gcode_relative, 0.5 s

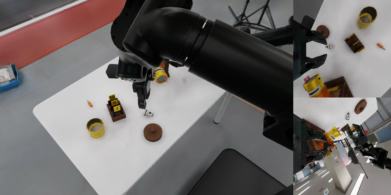R 536 -62 163, 64 76 -8, 41 -25 88, 28. L 471 151 78, -1 -11 -99, 55 -83 9, 44. Camera 73 535 789, 45 -44 -77, -70 -71 0

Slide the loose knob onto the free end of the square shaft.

T1 G91 G1 X0.0 Y0.0 Z0.0 A0.0 B0.0 C0.0 S0.0
T2 G91 G1 X-2.5 Y7.1 Z-9.7 A2.5 B0.7 C-2.1 S43.8
